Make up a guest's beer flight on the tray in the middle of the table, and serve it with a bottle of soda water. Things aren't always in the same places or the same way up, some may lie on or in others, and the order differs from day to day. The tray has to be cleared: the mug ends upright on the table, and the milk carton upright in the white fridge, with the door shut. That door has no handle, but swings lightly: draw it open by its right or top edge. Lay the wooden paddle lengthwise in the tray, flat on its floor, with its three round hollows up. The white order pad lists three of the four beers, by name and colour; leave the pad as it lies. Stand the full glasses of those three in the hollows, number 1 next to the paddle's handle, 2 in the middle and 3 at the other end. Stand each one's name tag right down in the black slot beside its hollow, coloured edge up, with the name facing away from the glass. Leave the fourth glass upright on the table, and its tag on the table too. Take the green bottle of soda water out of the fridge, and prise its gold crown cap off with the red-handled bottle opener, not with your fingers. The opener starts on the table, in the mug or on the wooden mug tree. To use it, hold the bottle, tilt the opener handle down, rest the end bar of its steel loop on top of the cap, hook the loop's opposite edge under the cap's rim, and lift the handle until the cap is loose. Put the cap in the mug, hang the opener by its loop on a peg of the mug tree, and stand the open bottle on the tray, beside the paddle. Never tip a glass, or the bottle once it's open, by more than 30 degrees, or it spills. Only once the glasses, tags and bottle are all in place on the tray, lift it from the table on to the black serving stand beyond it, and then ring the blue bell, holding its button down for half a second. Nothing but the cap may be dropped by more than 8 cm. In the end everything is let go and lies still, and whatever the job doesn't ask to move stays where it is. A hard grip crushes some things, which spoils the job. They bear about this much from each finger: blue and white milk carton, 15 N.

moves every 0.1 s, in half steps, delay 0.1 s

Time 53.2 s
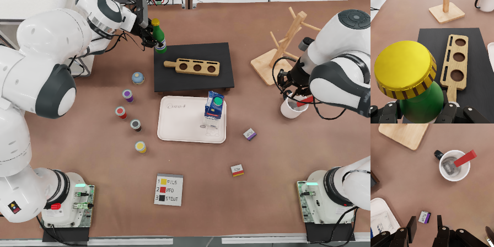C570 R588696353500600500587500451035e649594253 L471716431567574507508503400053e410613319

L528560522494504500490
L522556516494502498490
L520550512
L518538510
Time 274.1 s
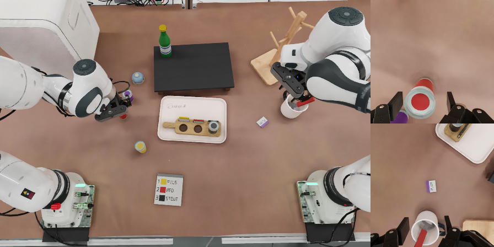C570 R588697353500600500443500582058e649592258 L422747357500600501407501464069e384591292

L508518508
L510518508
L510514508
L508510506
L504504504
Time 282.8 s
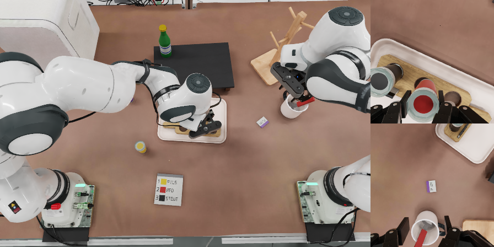C570 R588697353500600500443500582058e649592258 L508742339500600500407500464044e416607302

L496496500
L496496500
L496496500
L496496500
L496496500
L496496500
L496496500
L496496500
L498496500
L498496500
L498496500
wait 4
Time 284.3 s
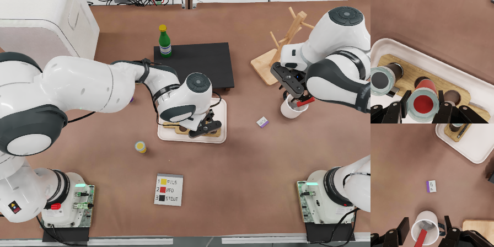C570 R588697353500600500443500582058e649592258 L508741339500600500407500464044e416606302

hold
L500504500
L502504500
L504506500
L506506502
L508508502
L510508504
L512510504
L514510506
L514510506
L514510506
L514512504
L514512504
L512512502
L512512502
L508512500
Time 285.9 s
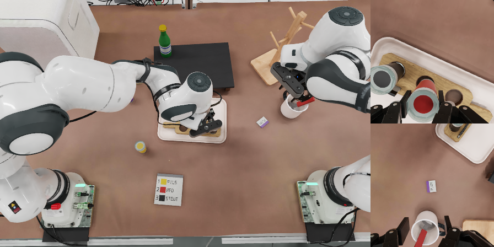C570 R588697353500600500443500582058e649592258 L509742340500600500407500464044e417607303

L506510500
L504508500
L502504500
L502504500500498500490
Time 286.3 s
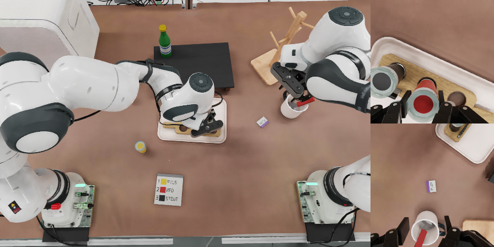C570 R588697353500600500443500582058e649592258 L510744340499600499407499464044e418609304

L502506500
L500508500
L500510500498498500490
L502510500
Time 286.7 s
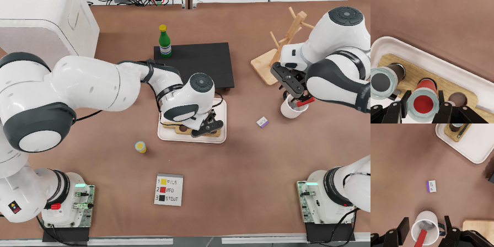C570 R588697353500600500443500582058e649592258 L510745340499600499407499464044e419609305

L502510500
L502506500
L502506500
L502506500
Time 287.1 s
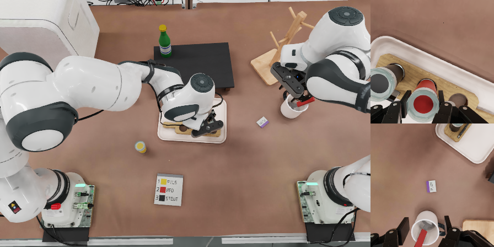C570 R588697353500600500443500582058e649592258 L510746340499600499407498464044e419610305

L502506500
L502506500
L502506500
L502506500
L502506500
L502506500498498498515
L502506500498498498515
L502506500498498498514
L502504498498498498508
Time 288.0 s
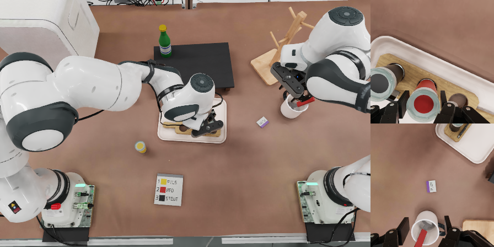C570 R588697353500600500443500582058e649592258 L510747341499600499407498463059e419610305

L502498496
L500492494
L500488494
L500488494
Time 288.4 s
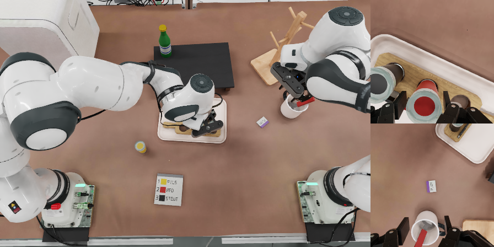C570 R588697353500600500443500582058e649592258 L510748341499600498407499463058e420611306

L498490494
L496492494
L494492494
L494492496
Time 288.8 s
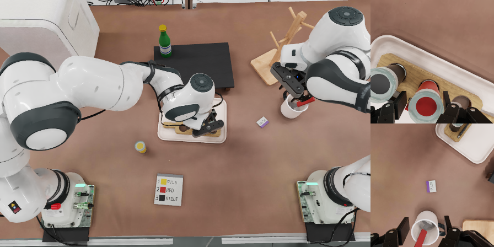C570 R588697353500600500443500582058e649592258 L511748341500600498407499462058e420611306

L492494498
L490470498
L488446496
L474420492500504502510
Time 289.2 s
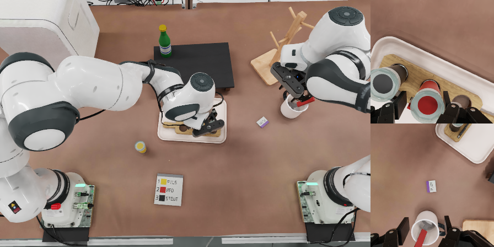C570 R588697353500600500443500582058e649592258 L511746341500600498407499463058e419610305

L458400488502506502510
L420398475502512502509
L388404465502516502500
L374430459502518500500
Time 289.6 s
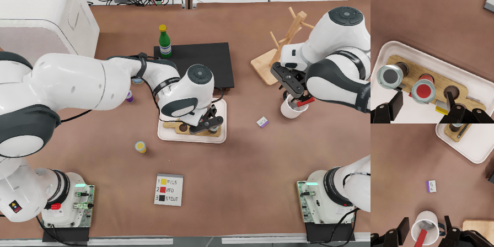C570 R588697353500600500443500582058e649592258 L505730338500600497405499468068e410602298

L372452461502516500500
L378470463504514500500
L410484473504510500500
L420492475504510498500
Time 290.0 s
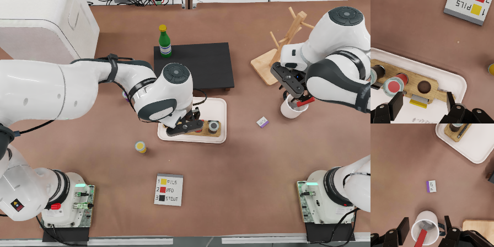C570 R588697353500600500443500582058e649592258 L490724333499600497403498475068e399594290

L422498475504512498500
L414500473504512496500
L430498481504510496500
L426502481504510496500
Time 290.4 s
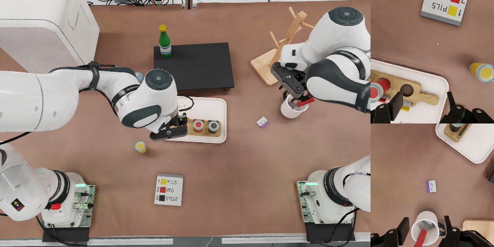C570 R588697353500600500443500582058e649592258 L477724327498600497402498482068e390591282

L422504481504512496500
L416510479504512496500
L412518477506512496500
L414520477506512496500
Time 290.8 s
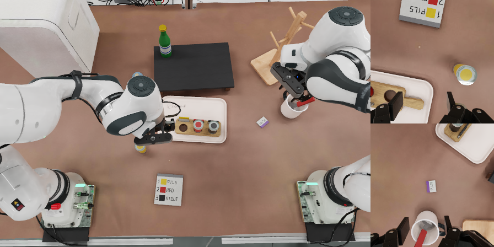C570 R588697353500600500443500582058e649592258 L467726324498600497401498487068e384589276

L432516479506510496500
L444514481504510496500
L458512486504508496500
L466512488504508494500
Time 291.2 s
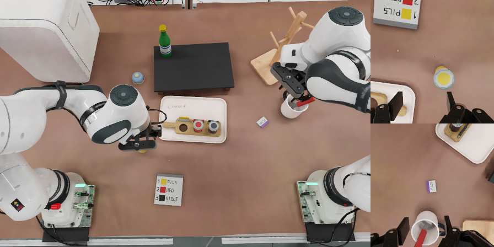C570 R588697353500600500443500582058e649592258 L456730321498600499400497493068e379589271

L478508492504506494500
L484506492502504494500
L488504494502504496500
L490504496502504496500
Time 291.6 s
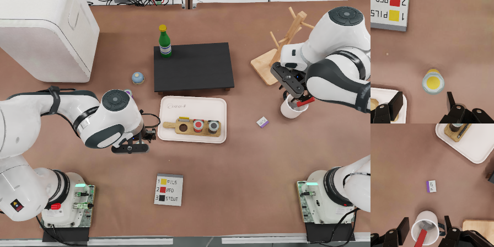C570 R588697353500600500443500582058e649592258 L450733319498600499400498495068e377589270

L492504496502504496500
L496500496504504496500
L496500496504504496500
L494500496504504496500
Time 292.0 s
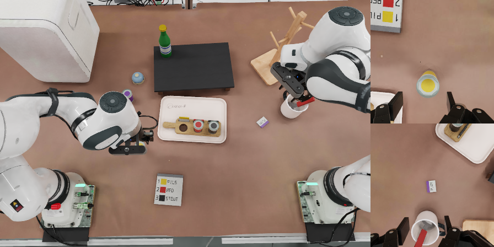C570 R588697353500600500443500582058e649592258 L449734319498600499400498497068e376589269

L496498498502502496500
L500496500502502496500
L504494502502502494500
L508492502504502494500
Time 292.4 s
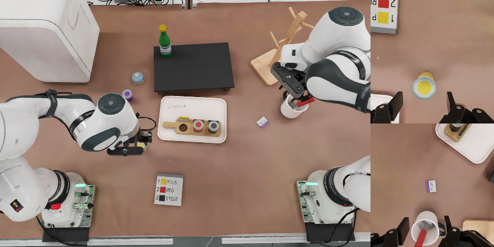C570 R588697353500600500443500582058e649592258 L447735318498600499400498498068e376589269

L508492500504502494500
L508492500
L506492500
L502494500
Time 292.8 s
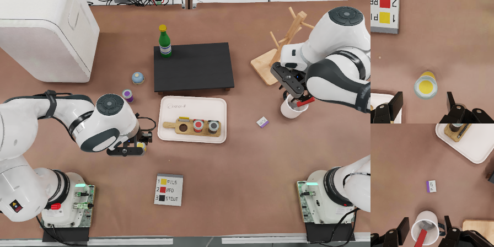C570 R588697353500600500443500582058e649592258 L448735318499600500400499498068e375589269

hold
hold
hold
hold
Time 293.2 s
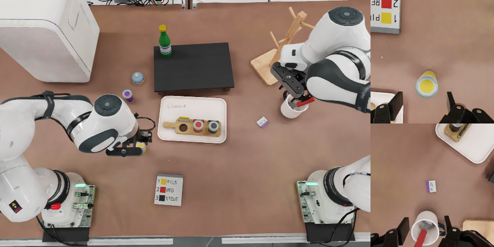C570 R588697353500600500443500582058e649592258 L448734318500600501400500499068e374589268

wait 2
L502522500
L502542498
L500542498
L500554496
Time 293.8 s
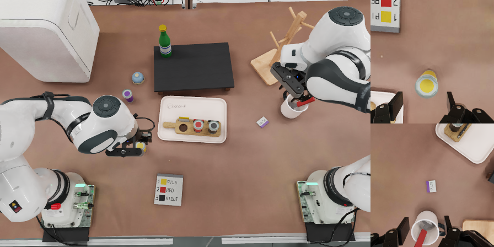C570 R588697353500600500443500582058e649592258 L448735318502600502400502498068e374589269

L504556496
L506556496
L508548496496500504500
L506544496496500504500
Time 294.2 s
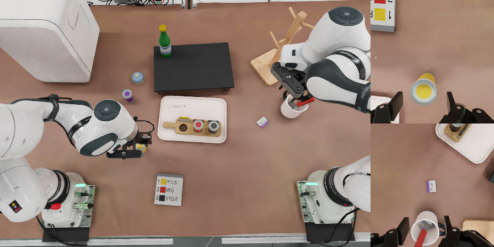C570 R588697353500600500443500582058e649592258 L447741318502600502400502498068e379589272

L508538498
L508536500
L510536500
L508536500
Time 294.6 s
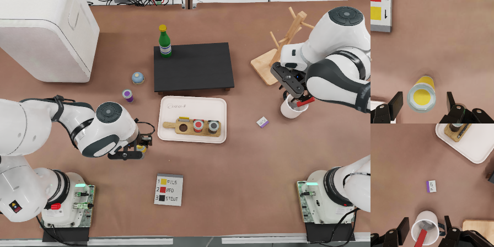C570 R588697353500600500443500582058e649592258 L447744318502600501400502498068e382589276

L508534500
L508530500
L508524502
L508520502
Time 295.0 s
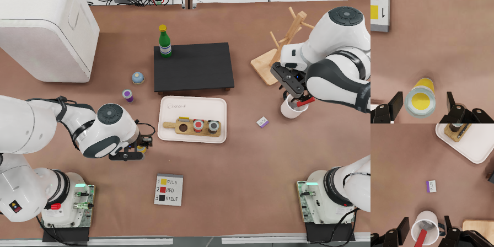C570 R588697353500600500443500582058e649592258 L447747317502600501400502498068e385590278

L510516502
L510516504
L510516504
L510514504
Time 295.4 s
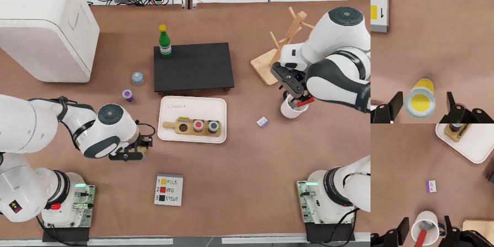C570 R588697353500600500443500582058e649592258 L447747317501600501400501499068e386590279

L508512504
L504508504
L500504504
hold
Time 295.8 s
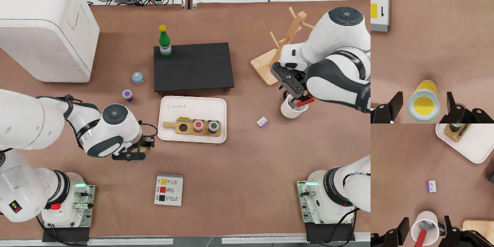C570 R588697353500600500443500582058e649592258 L448749317500600500400500498068e389590281

L496496502
L496494500
L498494500
L498494500
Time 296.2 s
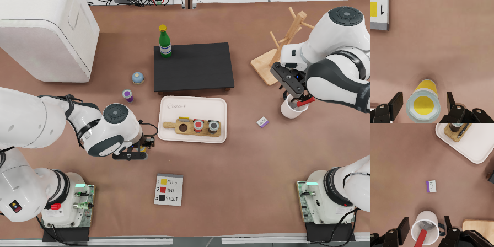C570 R588697353500600500443500582058e649592258 L448750318500600500400500498068e389591282

L498494500
L498494500
L498494498
L498494498
L498494498
L498494498
L496496498
L496498496
L494500496
L494500496
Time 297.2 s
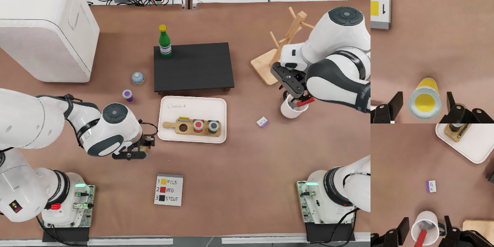C570 R588697353500600500443500582058e649592258 L448749318501600500400501498068e388590281

L496500496500500502460
L498500498500500502460
L500500498500500502460
L500500500500500500460
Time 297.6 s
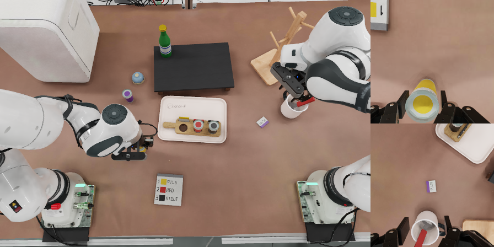C570 R588697353500600500443500582058e649592258 L448749318500600500400500499044e388590281

L500500500500498500460
L500500500500498500460
L500500500500500500460
hold
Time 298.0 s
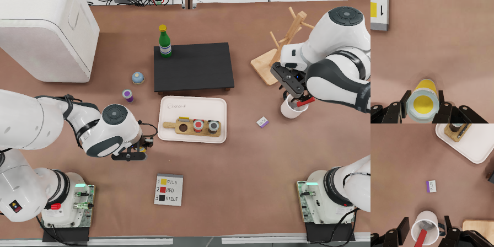C570 R588697353500600500443500582058e649592258 L448749318500600500400500498044e388590281

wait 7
L500476502
L500452502
L512424508500504500490
L528402512500508498490
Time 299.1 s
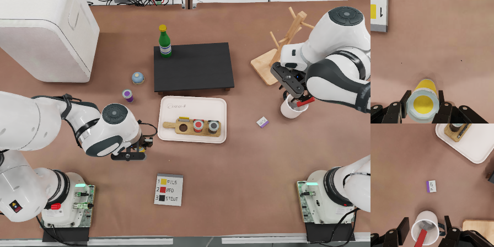C570 R588697353500600500443500582058e649592258 L447747317499600500400499498044e386590278

L560394527500520496490
L588396537500530496490
L604420541498534496490
L610448543496534498490
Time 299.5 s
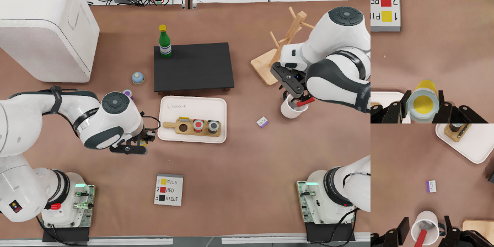C570 R588697353500600500443500582058e649592258 L455730322499600502400499510044e377589271

L606472541496532500490
L606498543494532502490
L610514545494532502490
L612524545492532502490
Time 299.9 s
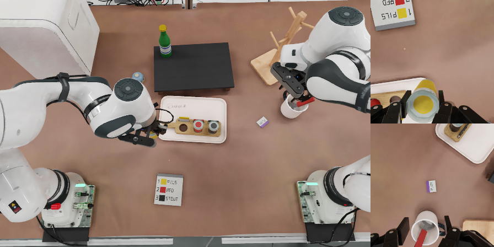C570 R588697353500600500443500582058e649592258 L467723327501600503403500525044e381589275

L614528547492530502490
L616530549494530504490
L610528547494528504490
L602544545494526504490
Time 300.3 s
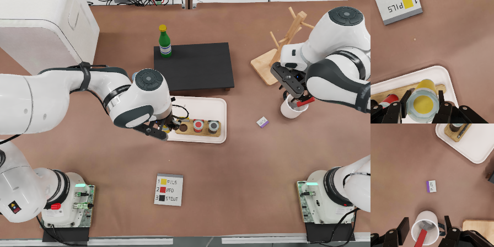C570 R588697353500600500443500582058e649592258 L478723332501600502407500537044e390591282

L592558543494524502490
L570558533496518502490
L550568526496512502490
L536570520498506502490
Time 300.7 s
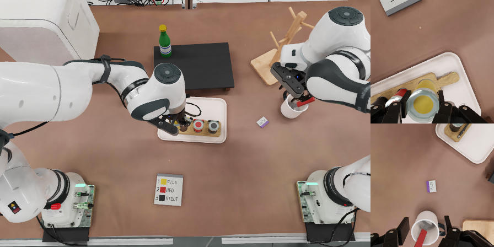C570 R588697353500600500443500582058e649592258 L487726337500600501411500546044e398594289

L530570518
L526560514
L526556514
L526550514
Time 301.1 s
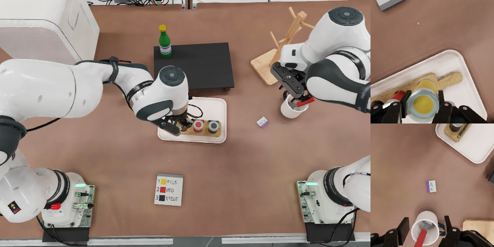C570 R588697353500600500443500582058e649592258 L488733338499600501412499548044e403596293

L526548516
L524546516
L524544514
L524546514
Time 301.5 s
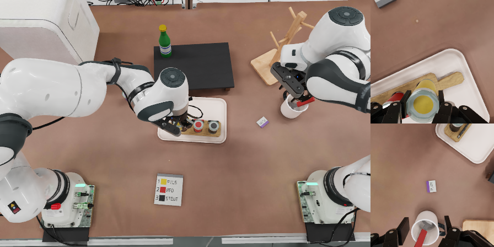C570 R588697353500600500443500582058e649592258 L489736339499600501412499548044e404597294

L524546514e534526534
L524542514e530524534
L524538512
L524534510
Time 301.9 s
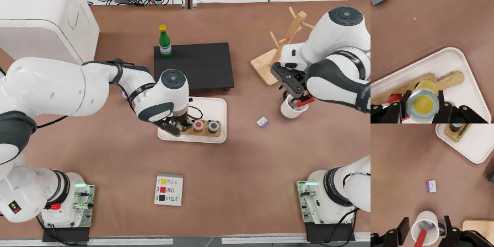C570 R588697353500600500443500582058e649592258 L489738339499600501413498549044e405598296

L524530508
L524528506
L522528504
L514524502
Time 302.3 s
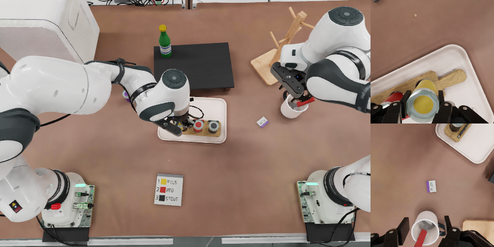C570 R588697353500600500443500582058e649592258 L491740340500600501413499549044e407600297

L508516502
L502506502
hold
L496492500
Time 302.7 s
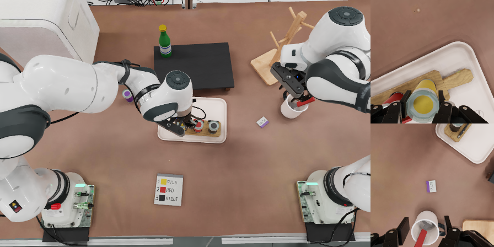C570 R588697353500600500443500582058e649592258 L492743341500600500412500548044e409601300

L494492498
L492492498
L492492498
L492492498
L492492498
L492494496
L492496496
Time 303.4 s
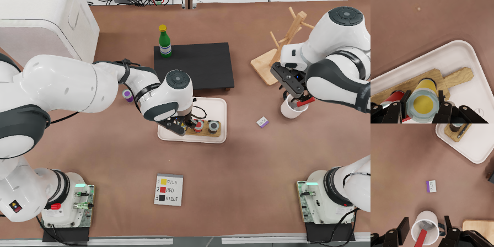C570 R588697353500600500443500582058e649592258 L493742341500600500412500548044e409601299

L490498496
L492500496
L494500496
hold
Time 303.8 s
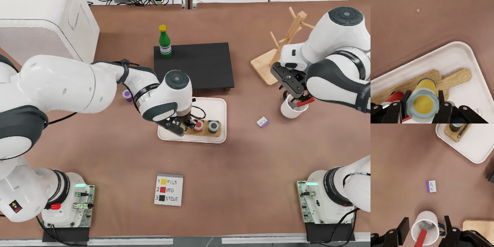C570 R588697353500600500443500582058e649592258 L492742341500600501412500548044e409601299

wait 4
L504502502
L504504504
L506506504
L508506506
L510508506
L510510508
L510510508
L510510508
L510510508
L510510508
L510510508
L510510508
L510512508498498500490
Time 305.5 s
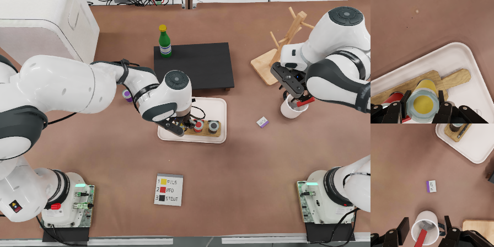C570 R588697353500600500443500582058e649592258 L492742341499600501412499548044e409601299

L508512506
L506512504
L504510502
L504508500
